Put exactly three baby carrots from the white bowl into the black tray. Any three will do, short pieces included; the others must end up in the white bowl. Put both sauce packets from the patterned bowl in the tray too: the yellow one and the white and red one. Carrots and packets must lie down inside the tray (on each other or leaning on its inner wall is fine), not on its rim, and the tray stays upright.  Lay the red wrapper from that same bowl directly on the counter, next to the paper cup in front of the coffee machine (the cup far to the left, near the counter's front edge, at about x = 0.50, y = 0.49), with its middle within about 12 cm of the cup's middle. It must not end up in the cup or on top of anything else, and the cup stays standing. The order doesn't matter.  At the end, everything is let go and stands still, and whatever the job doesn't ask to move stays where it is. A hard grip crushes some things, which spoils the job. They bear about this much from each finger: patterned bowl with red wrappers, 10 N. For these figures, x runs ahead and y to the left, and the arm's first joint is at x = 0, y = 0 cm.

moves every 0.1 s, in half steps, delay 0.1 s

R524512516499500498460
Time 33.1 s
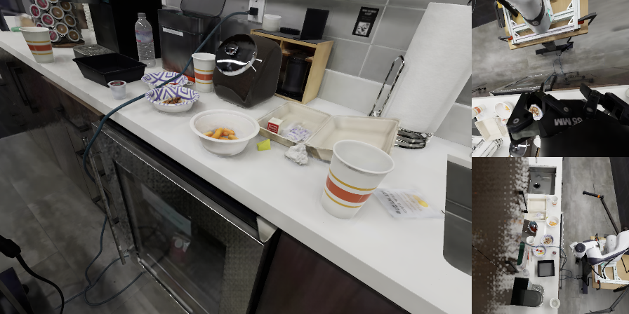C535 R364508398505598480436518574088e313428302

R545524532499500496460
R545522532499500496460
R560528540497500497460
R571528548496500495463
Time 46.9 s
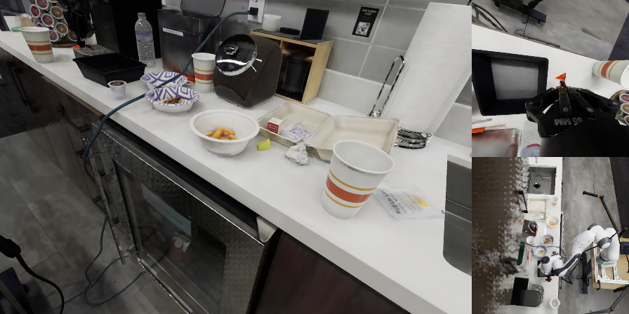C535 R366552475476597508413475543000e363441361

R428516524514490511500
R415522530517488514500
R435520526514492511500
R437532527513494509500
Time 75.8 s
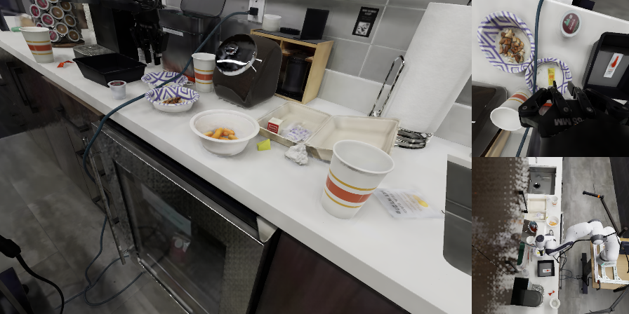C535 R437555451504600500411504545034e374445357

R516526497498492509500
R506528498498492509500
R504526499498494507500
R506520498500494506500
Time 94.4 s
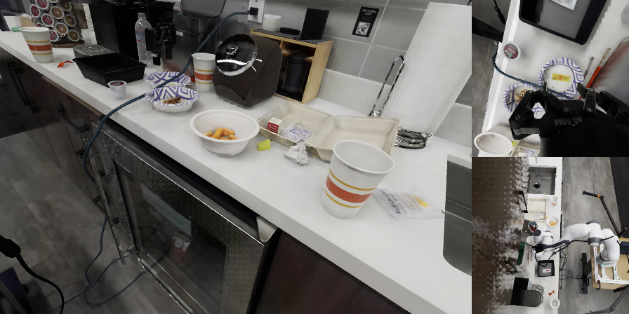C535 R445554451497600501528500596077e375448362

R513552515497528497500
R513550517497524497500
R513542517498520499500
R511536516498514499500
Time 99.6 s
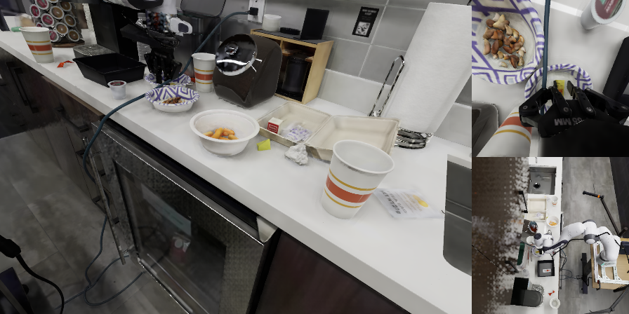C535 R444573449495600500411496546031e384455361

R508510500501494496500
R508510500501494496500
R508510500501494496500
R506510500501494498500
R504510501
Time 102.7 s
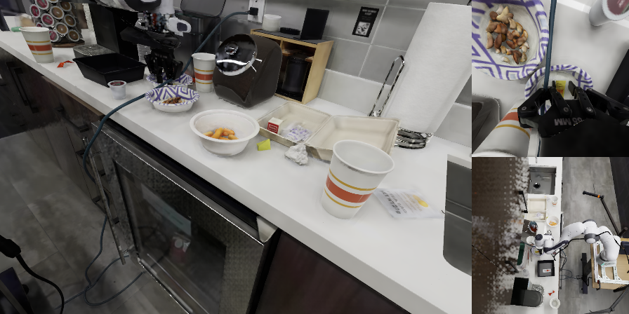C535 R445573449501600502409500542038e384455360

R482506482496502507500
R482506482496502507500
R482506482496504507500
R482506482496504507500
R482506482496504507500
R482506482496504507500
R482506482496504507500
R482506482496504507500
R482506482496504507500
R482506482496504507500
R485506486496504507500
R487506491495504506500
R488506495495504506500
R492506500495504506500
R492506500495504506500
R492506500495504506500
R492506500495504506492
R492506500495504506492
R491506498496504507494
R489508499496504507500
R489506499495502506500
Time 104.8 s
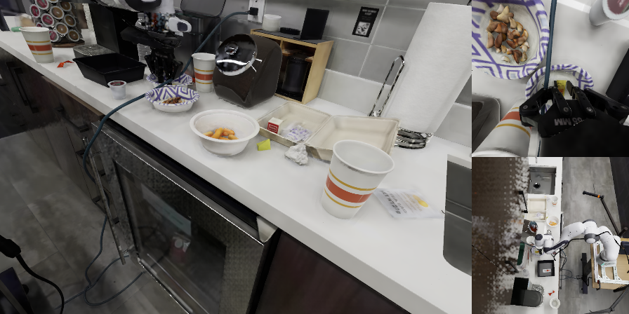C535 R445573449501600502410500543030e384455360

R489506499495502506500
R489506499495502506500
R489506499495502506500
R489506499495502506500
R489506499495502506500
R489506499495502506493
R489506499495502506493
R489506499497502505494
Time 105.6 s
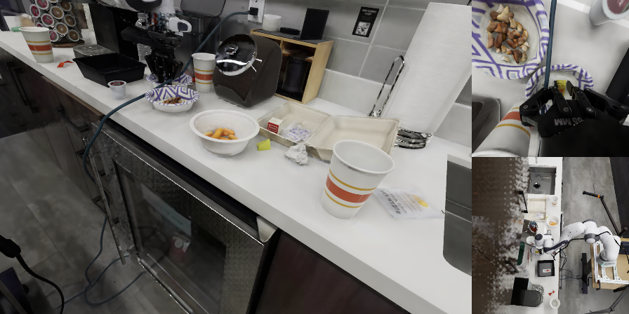C535 R445573449501600502410500543026e384455360

R489508497497502505500
R489508497497502505500
R489508497497502505500
R489508497497502505500
R489508497497502505500
R489508497497502505500
R489508497497502505500
R489508497497502505500
R489508497497502505500
R489508497497502505500
R489508497497502505500
R489508497497502505500
R489508497497502505500
R489508497497502505500
R489508497497502505500
R489508497497502505500
R489508497497502505500
R489508497497502505500
R489508497497502505500
R489508497497502505500
R489508497497502505500
R489508497497502505500
R489504497497502505500
R489502497497502505500
R489498499497502505500
R487496500497502505500
R487492500497502505500
R487488500
R487482500
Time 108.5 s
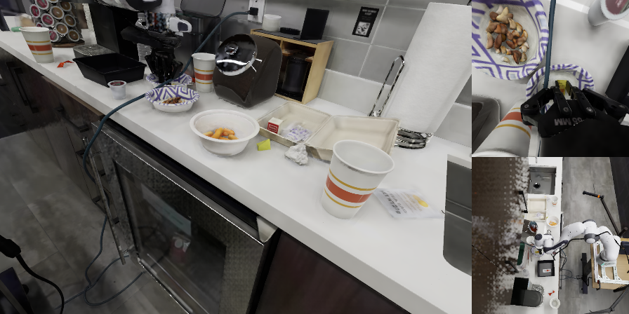C535 R445573449500600501410499543024e384455360

R487476500
R488470502
R488462502
R490462501
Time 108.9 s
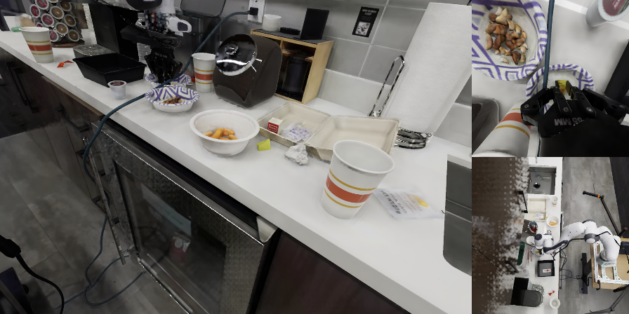C535 R444573449499600501410499543024e384455361

R492464502
R494464502
R496464501
R496464501
R496464501
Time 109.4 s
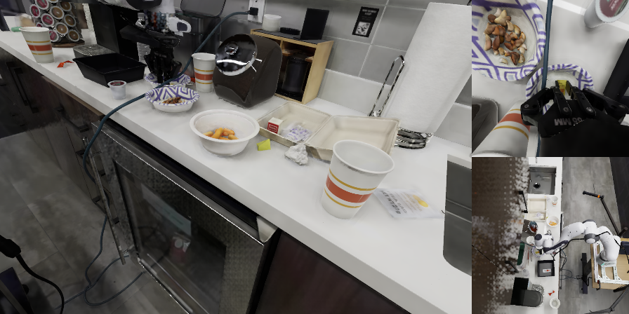C535 R444573449498600500410498544024e383455361

R496466501
R498472501
R499482498
R501494496
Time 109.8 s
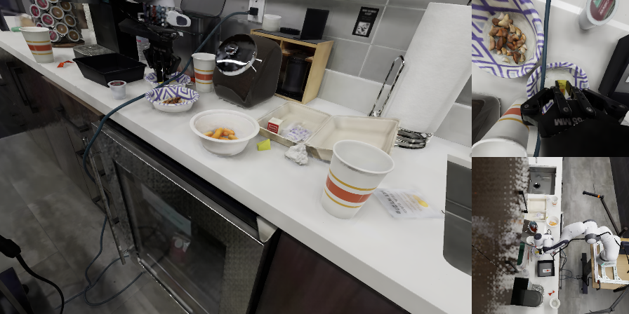C535 R443568450498600500410498544024e383453360

R501504496
R501508496
R501508496
R501508498
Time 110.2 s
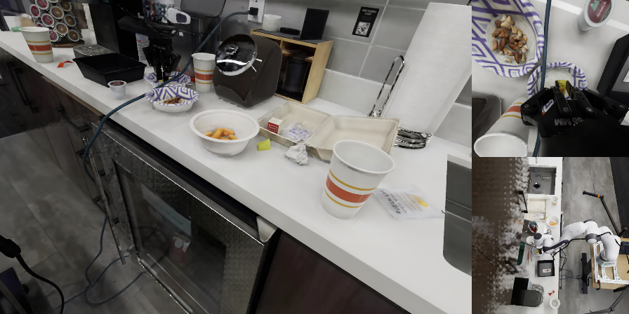C535 R443567450498600500410498544024e382453360

R500506500
R501504502
R501502504
R501502504
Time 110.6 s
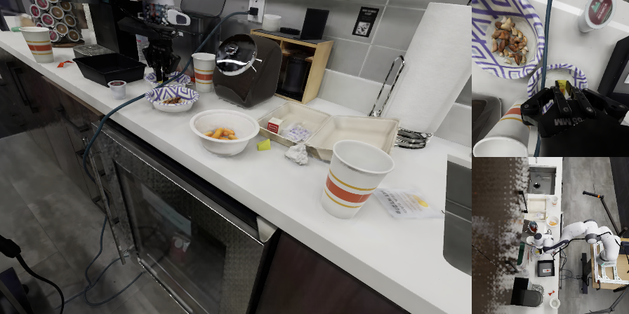C535 R443568449498600500410498544024e382452360

R501502504
R503502503
R499482504
R497462505
R488430508501502498500
R475400507499504498500
R448402507
R425414506496506499500
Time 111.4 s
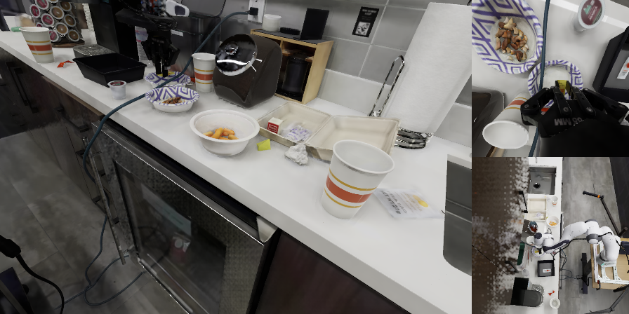C535 R442561451499600502410498544024e379450359

R409436504496506501500
R398462499496508501500
R394478494496508501500
R394488494496508499500
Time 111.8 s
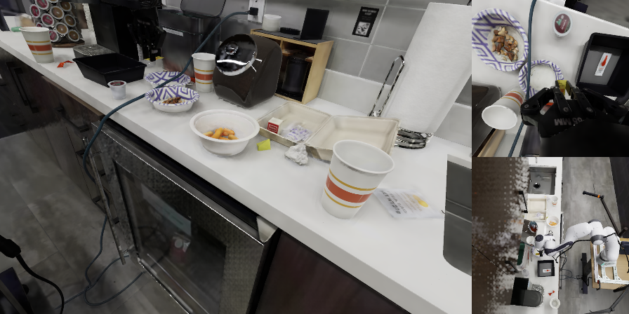C535 R431552455499600502410498544024e373444358

R394490496498508499500
R396490502499508496500
R399490503499508496500
R399498505501508496500
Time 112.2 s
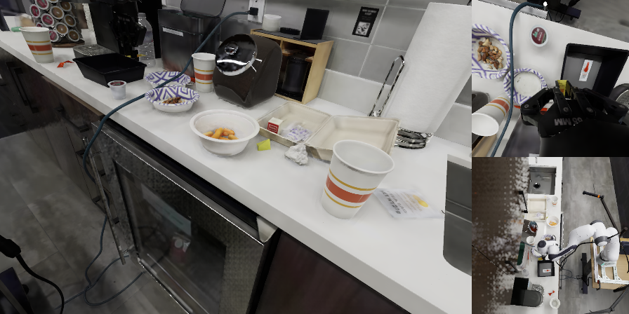C535 R415551456498600500411499546024e367440357

R401506505501508496500
R407512505501508496500
R433536499501508498500
R460552497501506498500
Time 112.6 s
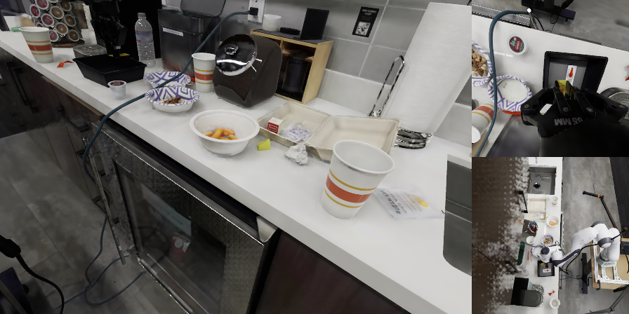C535 R401553458499600499412499548024e362438357

R480560496501506496500
R493560498
R499544502
R502538506
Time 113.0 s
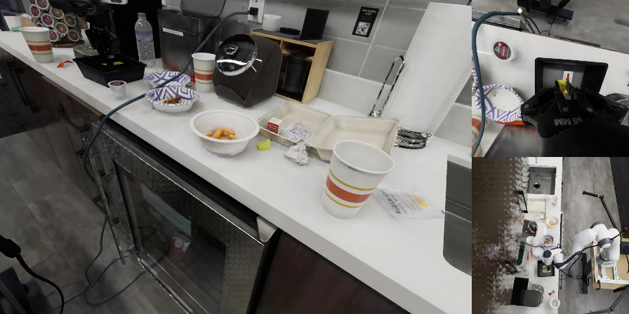C535 R396561457498600499413499549024e362439358

R504532507
R506528507
R506528507
R506526507
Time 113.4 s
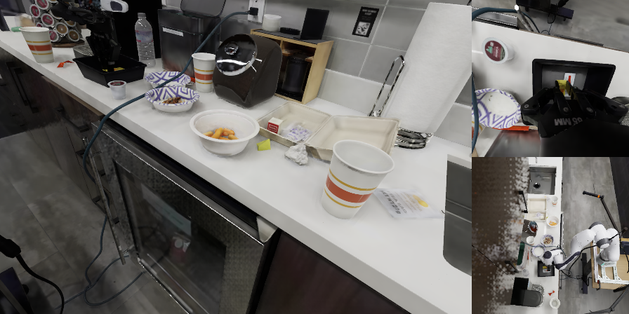C535 R396565457498600499413499549024e363440359

R504524507
R504524507
R504524507
R504518507501502496511
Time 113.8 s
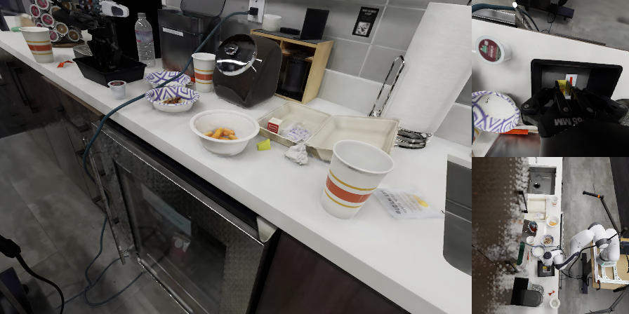C535 R396569457498600499413499549024e364441360

R504512507501502496511
R506506507501502496510
R506504507
R506502507
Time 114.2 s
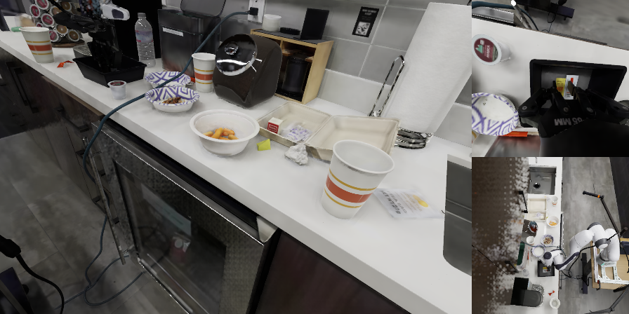C535 R396570457498600499413499549035e365442361

R504504505
R501504504
R499502504
hold
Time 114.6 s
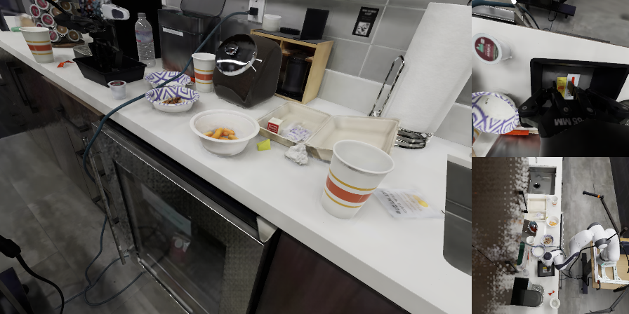C535 R397570457500600500413500550035e365442361

hold
hold
hold
hold
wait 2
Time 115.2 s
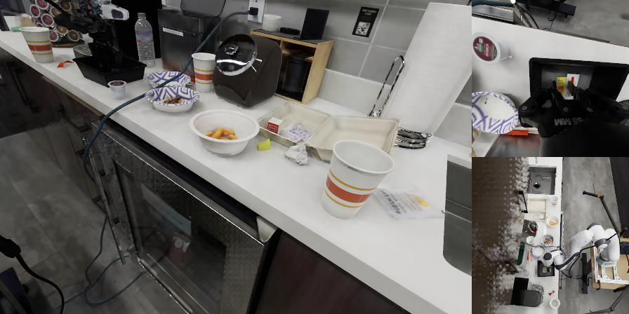C535 R396570458500600500413500550035e365442361

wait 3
R499464498
R499428498
R517396480498496501487
R535374456496494501487
R551398433497494503489
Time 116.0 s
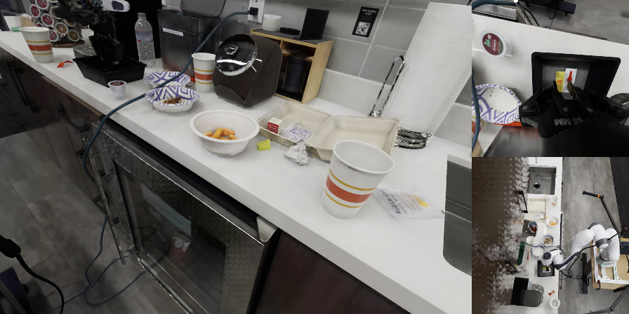C535 R398563459502600501413501550028e364441359

R559432420497492503500
R560468413497492505500
R537492428497494505500
R535498427497494505500
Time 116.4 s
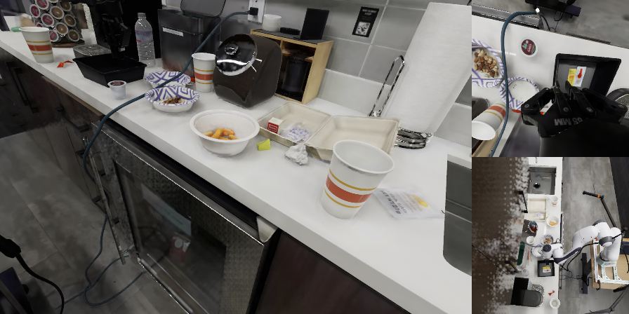C535 R409553451503600501412502548022e362436353

R539496428497494505500
R550492422499492504500
R539488434501494504500
R540488432501494504500
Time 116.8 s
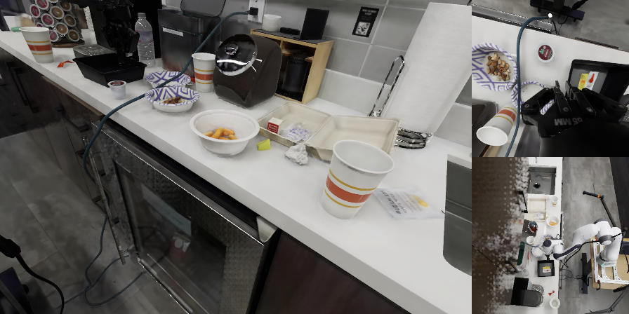C535 R418554443502600499412502547022e364436351

R542488431501494504500
R550490424501492502500
R536490439501494502500
R539490436501494504500
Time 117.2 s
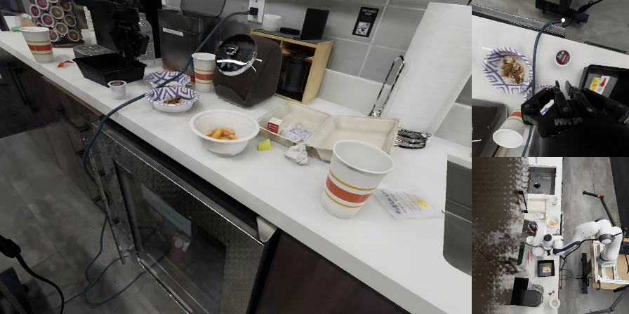C535 R428554434502600499411502545022e365435348

R541490435503494503500
R550490429503492503500
R537490441503494503500
R539490440503494503500
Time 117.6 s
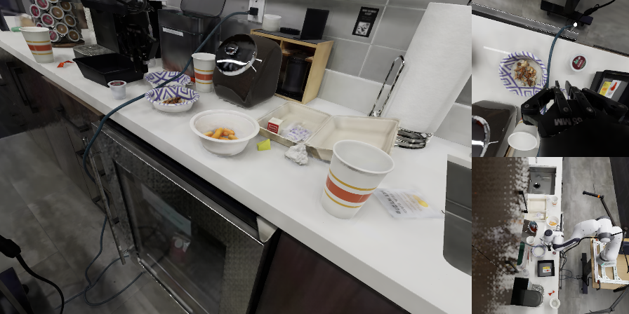C535 R435554428501600499410502544022e367435346

R542490439503494503500
R551490433502494501500
R540488446502494501500
R543488448503494503500
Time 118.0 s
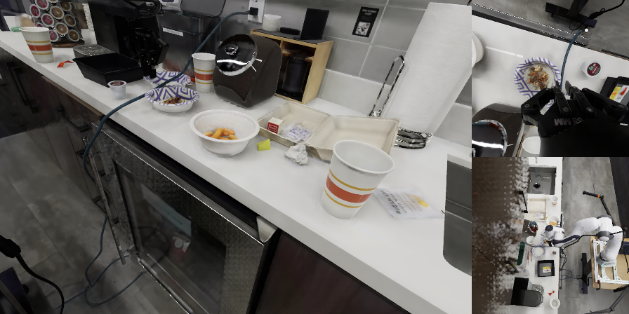C535 R444554419501600498409502542022e368435344

R547488448505494503500
R558488441505492503500
R544490453503494503500
R548494452503494503500
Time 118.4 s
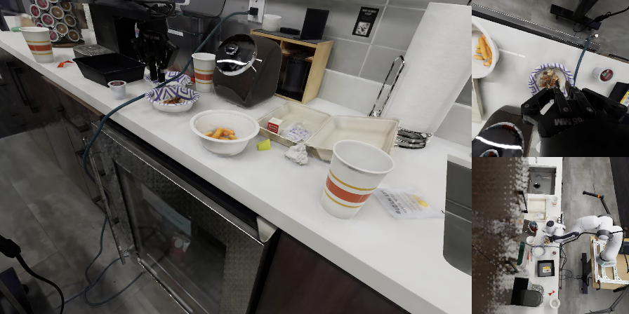C535 R452554411502600498409502541022e370435342

R551496453504494505500
R559498447504492505500
R548500458504494505500
R551500455502494506500
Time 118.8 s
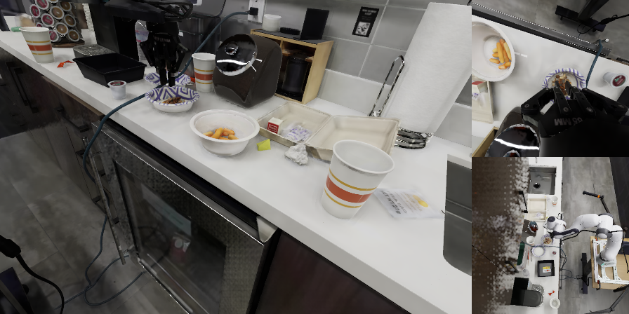C535 R461553403503600499408503539022e372436340

R553500455502494506500
R559498447502492508500
R546498457502494508500
R549498454502494508500
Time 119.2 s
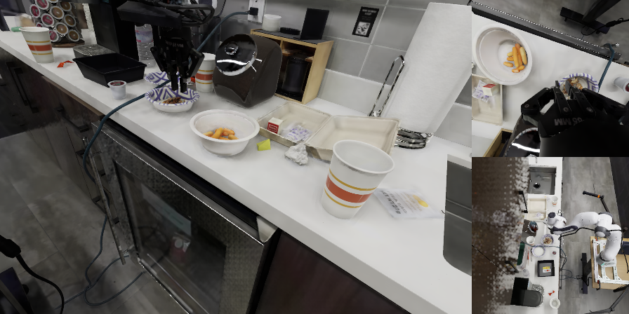C535 R469554396503600499408503538022e376438339

R553498455502494506500
R562498448504492505500
R548498458504492505500
R549498456504492507500
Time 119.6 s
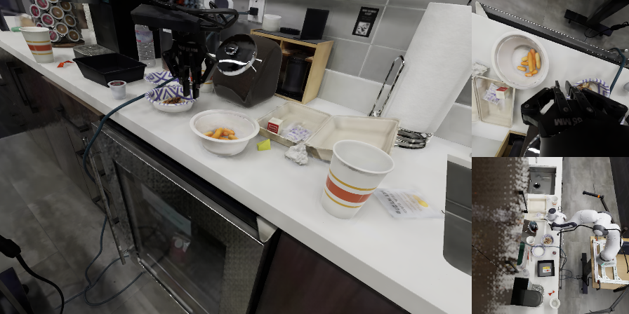C535 R478554388503600498407504536022e380440338

R551498455502494508500
R554496457502494508500
R549496462504494505500
R541502469504494505500
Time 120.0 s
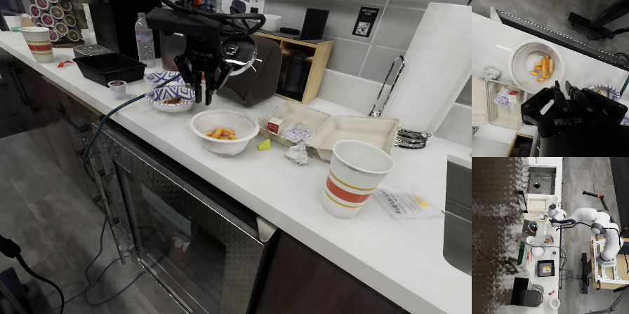C535 R486554381503600498406503535022e384443336

R532508476504494507500
R523508480504494507500
R521508485504494507500
R516506489504494505500
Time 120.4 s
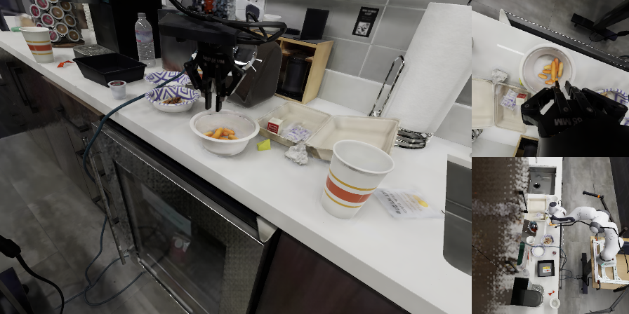C535 R492555376503600498406503534022e387445335

R512502490504496505500
R510502491504496505500
R509500489504496505500
R509500489504496505500
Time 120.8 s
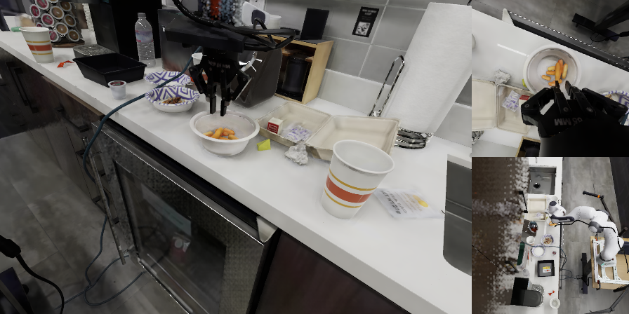C535 R495557374503600498406503534022e389447335

R506500492504496505500
R501498496504496505500
R498496499504496505500
R496494499504496505500
